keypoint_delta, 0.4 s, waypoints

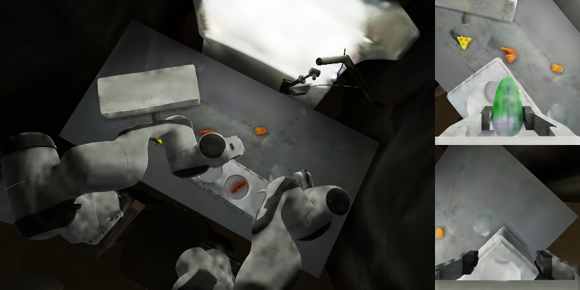R 283 1138 12, -9 100 0, 22 2 -97, 76. L -5 1151 164, 3 100 2, 94 -3 35, 38. Camera 1340, 0 98 18, 100 0 0

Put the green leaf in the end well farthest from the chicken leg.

R636485471489499501468495488 L614504414500501467512497467
